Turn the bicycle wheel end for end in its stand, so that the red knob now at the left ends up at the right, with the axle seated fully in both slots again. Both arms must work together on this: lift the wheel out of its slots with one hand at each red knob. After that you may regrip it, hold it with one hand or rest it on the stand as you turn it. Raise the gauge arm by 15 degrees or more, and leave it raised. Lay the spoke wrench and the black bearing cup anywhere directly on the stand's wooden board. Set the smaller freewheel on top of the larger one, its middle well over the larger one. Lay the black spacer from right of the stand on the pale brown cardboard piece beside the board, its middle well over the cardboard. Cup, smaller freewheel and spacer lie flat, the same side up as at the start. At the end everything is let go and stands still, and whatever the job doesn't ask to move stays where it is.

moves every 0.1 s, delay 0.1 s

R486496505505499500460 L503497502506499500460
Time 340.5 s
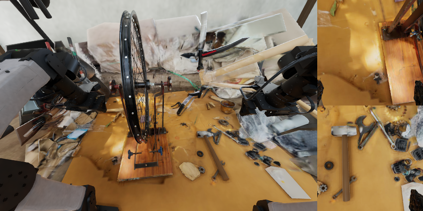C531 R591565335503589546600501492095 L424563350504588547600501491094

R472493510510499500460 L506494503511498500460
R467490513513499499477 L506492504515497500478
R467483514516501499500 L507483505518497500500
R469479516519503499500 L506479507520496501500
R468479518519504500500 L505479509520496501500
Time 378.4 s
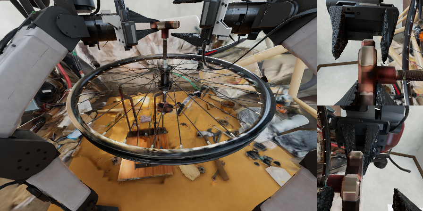C531 R508487337402494520502402482062 L499489340599498514500599515016

R498509505495501498500 L497482495509500495490
R498509505495500498500 L497482495509500495490
R498509504495500498500 L498482495510500495490
R498509504495500498500 L498482495510500495490
R498509504495500498500 L498482495510500495490
R498509504495500498500 L498482496510500495490
R498509504495500498500 L497482496510500495490
R498508503496500498500 L498482495510500495490
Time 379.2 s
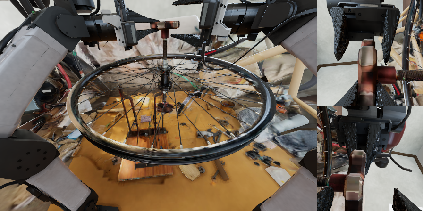C531 R507488338402495521501401483062 L499489340599498514500599515016

R499505502 L498482495510500495490
R500502500 L498482495510500495490
L497482496510500495490
L497482496510500495490
R500500499500500500460 L498482495510500495490
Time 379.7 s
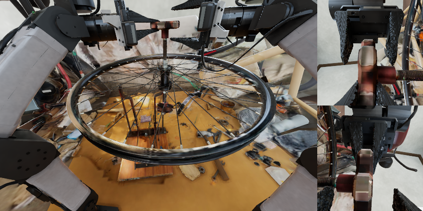C531 R507489339402497521500401487062 L499489340599498514500599515016

R500499499500500500460 L498482495510500495490
R500499499501500500460 L498482495510500495490
R500499499501500500478 L498482496510500495490
R500500500500500500485 L498482496510500495490
R500500500500500500485 L498482496510500495490
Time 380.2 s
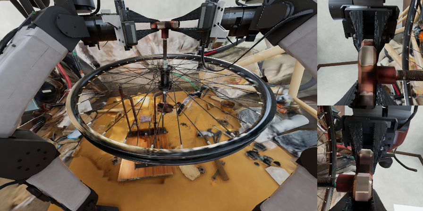C531 R507489339402497521500401486016 L499489340599498514500599514016

R500500500500500500485 L498482496510500495490
R502490494505500502490 L499488498507500497490
R504482490509500503490 L501494500504500498490
R505477486512501504490 L502498502502501499490
R505476486512501504490 L501498502
R506472483514501505490 L502501504501500500490
R507468481516501506490 L503503505500501500490
R508465479518501506490 L503506505499501501490
R508463478519501507490 L503507506498501501490
R509460476520501507490 L504509507497501501490
R509457475522501507490 L505510508496501502490
R510455473523501508490 L505512508495501502490
R510453472524501508490 L505513509495501502490
R510453472524501508490 L505513509495501502490
R510453472524501508490 L505513509495501502490
R510453472524501508490 L505513509495501502490
R510453472524501508490 L505513509495501502490
R510454473523501508490 L505513509495501503490
R509455473522501508490 L505514509494501503490
R509456473522500508490 L504514509494500503490
R509456474522500508490 L504514509494500503490
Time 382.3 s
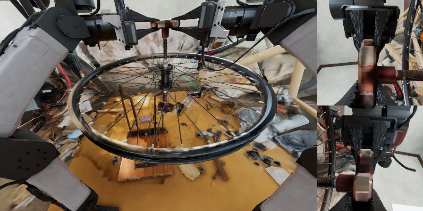C531 R507489339402497521500401485016 L499489340599497513501599515016

R509457474522500508490 L504515509494500503540
R509457474521500508490 L504514509494500503540
R509456473522500508490 L505517509492500504540
R509453473524500508490 L506528512486500507537
R509453473526500508490 L506530513484500507530
R509450472527499509490 L506534514481500508512
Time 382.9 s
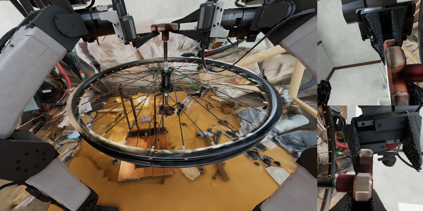C531 R507491339403499522498400491016 L499483339599491512506596527084

R509447471529499510490 L507537516480500509500
R509447471529499510490 L507536515480500509500
R509447471530499509490 L507536515480500509500
R509447472530499509490 L498535514480500509500
R509447472529499509490 L490534513480500509500
R509447471529499510490 L485533512480500509500
R510447472529500510490 L485533511479501508500
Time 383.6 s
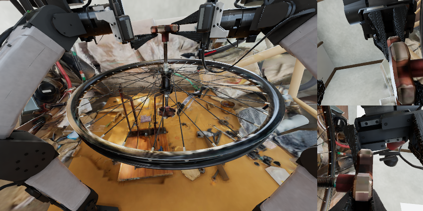C531 R507491339403500522498400492016 L496483339599491512505596528091

R510447473529500510490 L489532509479501508500
R511447473529500509490 L492533509479501508500
R511447473529500509490 L496536512476502508500
R511447473530500510490 L497539517475502508500
R511445472531499510490 L497540521474501508500
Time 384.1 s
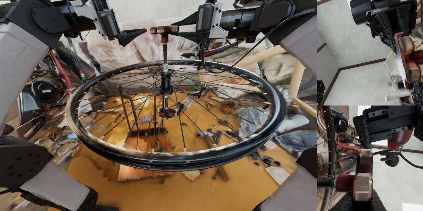C531 R507492339403501523498400494016 L489480336599490512505594534091

R511443472532499510490 L497540521473501508500
R511443472532499510490 L500540521472501508500
R511443472532499510490 L503540520472501507500
R511443472532499510490 L504540520472501507500
R511443472532499510490 L505541522472501507500
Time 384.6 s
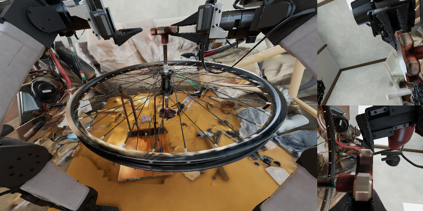C531 R507492339403501523497400494016 L487480335599490512505593535091

R510443471532499510490 L505542524471501507500
R509444472531499510490 L506542526471501507500
R509445473531499510490 L506543527470500507500
R509448476530499510490 L506543527470500507500
R508450478529499510490 L506543527470500507500
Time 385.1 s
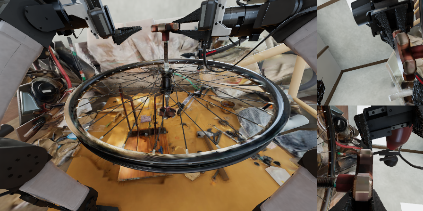C531 R507491337403500523498400492016 L487479334599490511505593537091

R507452480529499509490 L506543527470500507500
R506454481528499509490 L506544527469500507500
R506455482527499509490 L506544528469500508500
R506455482527499509490 L506544528469500508500
R506455482527499509490 L506544528469500507500
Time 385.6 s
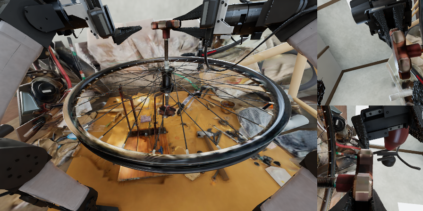C531 R508490337403499523499400490016 L487479334599490511505593537091

R506455482527499509490 L506545528469500508500
R506455482527499509490 L506545529469500508500
R506456483527499509490 L506545529469500508500
R506459485525500508490 L506545529468500508500
R504463489523500507490 L506545529468500508500
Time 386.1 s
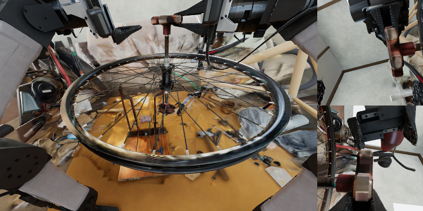C531 R508487334402496521501401485016 L487479333599490511505592538091

R503469495520501507490 L506545529468500508500
R502472500518502506490 L506545529469500508500
R502474503518503506490 L506545529469500508500
R502474503518503506490 L506543528469500507500
R502475503518503506490 L506543527470500507500
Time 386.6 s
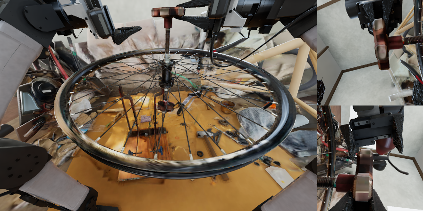C531 R509484331402495519502402482016 L487479334599490511505593537091

R502475503518503506490 L506543527470500507500
R502475503518503506490 L506543527470500507500
R502475503518503506490 L506542527470500507500
R502475503518503506490 L506542527470500507500
R502475503517503506490 L506540525471500507500
R502476503517503506490 L505539522472500507500
R502478503515503505490 L505537520473500506500
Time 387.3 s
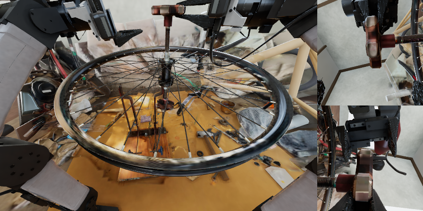C531 R509483331402493519503402480016 L487481336599491511504594534091

R502480503514503505490 L505536519473500506500
R502481503514503505490 L504535518474500506500
R502481503514502505490 L504534517475500506500
R502481504514503505490 L504534517475500506500
R502481504513503505490 L504534517475500506500
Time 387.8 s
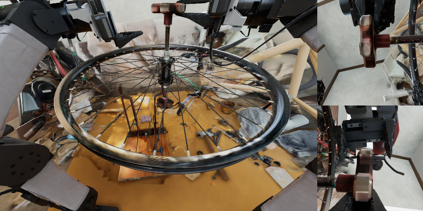C531 R509483331402492519503402478016 L487481336599492511504594533091

R502482504513503504490 L504534517475500506500
R502482504513503504490 L504534517475500506500
R502482504513503504490 L504533516475500506500
R502482504513502504490 L503530514477500505500
R502482504513503504490 L502525509481500505500
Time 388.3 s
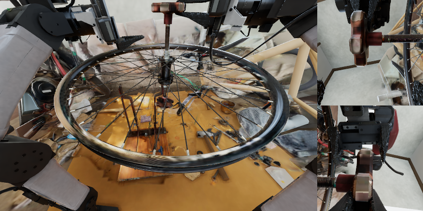C531 R509483331402492519504403478016 L488484339599494512503596527091

R502482503513502504490 L501520504484500504500
R501482503513502504490 L500518502485499504500
R501482503513502504490 L500516501486499503500
R501482503513502504490 L500516501487499503500
R501482503513502504490 L500515501487500503500
